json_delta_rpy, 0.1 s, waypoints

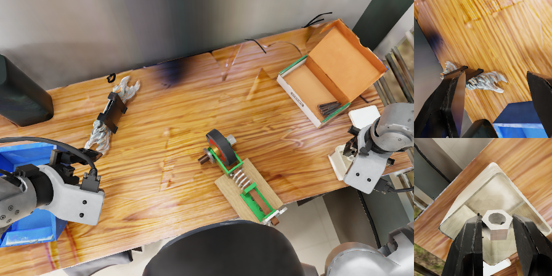R 178 -314 46, -1 0 -100, 68 73 0, 26. L 258 166 145, 29 -49 -82, -68 50 -53, 55. Camera 87 15 698, 30 -8 -95, -27 -96 0

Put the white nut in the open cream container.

{"right": {"position": {"x": -2.4, "y": -1.0, "z": -1.7}, "rotation": {"roll": 0.1, "pitch": 0.0, "yaw": -0.5}, "grip": 0.00}, "left": {"position": {"x": -0.1, "y": -0.1, "z": -0.1}, "grip": 0.70}}
